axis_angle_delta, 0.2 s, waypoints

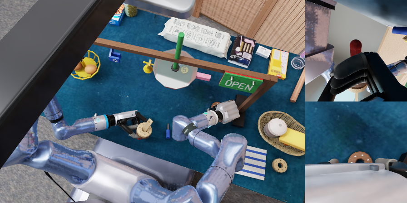R 460 -271 43, 43 39 -81, 67 -74 0, 72, tips -23 61 137, -29 151 136, -29 83 76, -47 87 73, -63 88 64. L 212 -8 100, -42 -90 7, 87 -42 -26, 18, tips 32 88 132, 37 127 130, 36 85 76, 53 87 71, 70 91 66. Camera 21 -129 1083, 32 13 -94, 36 -93 0

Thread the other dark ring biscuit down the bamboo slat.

right position: 0.1 -0.2 -0.8; rotation: -0.80 -0.32 0.52 0.2; gripper: 8.0; thumb: 0.0 0.0 0.0; index: 0.0 0.0 0.0
left position: 0.1 0.0 0.0; rotation: 0.58 -0.47 0.66 0.1; gripper: 0.0; thumb: 0.0 -0.1 0.1; index: 0.0 0.0 0.0
